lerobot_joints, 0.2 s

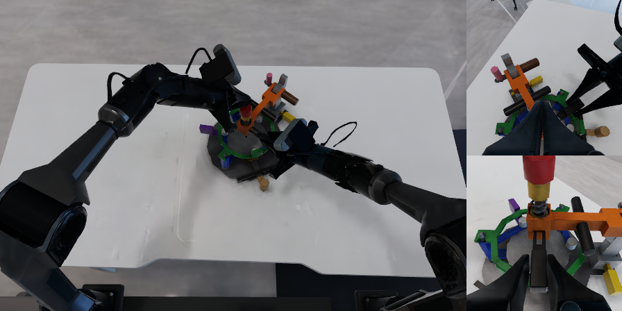R joints 23 99 -43 -55 -28 34, 358 -63 123, 55 67 -51, 79 -62 4, 15. L joints -25 106 -88 -48 46 69, 397 -3 224, 28 -71 -64, -93 -37 0, 0. Camera 2 1 852, 40 2 -92, 2 -100 -1
{"right_j1.pos": 22.6, "right_j2.pos": 99.1, "right_j3.pos": -43.3, "right_j4.pos": -55.5, "right_j5.pos": -27.9, "right_j6.pos": 33.8, "right_grip.pos": 15, "left_j1.pos": -25.0, "left_j2.pos": 105.8, "left_j3.pos": -87.6, "left_j4.pos": -48.0, "left_j5.pos": 45.9, "left_j6.pos": 69.2, "left_grip.pos": 0}

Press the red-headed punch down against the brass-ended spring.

{"right_j1.pos": 22.6, "right_j2.pos": 99.1, "right_j3.pos": -43.3, "right_j4.pos": -55.5, "right_j5.pos": -27.9, "right_j6.pos": 33.8, "right_grip.pos": 0, "left_j1.pos": -25.4, "left_j2.pos": 106.3, "left_j3.pos": -86.6, "left_j4.pos": -48.2, "left_j5.pos": 44.2, "left_j6.pos": 69.9, "left_grip.pos": 0}
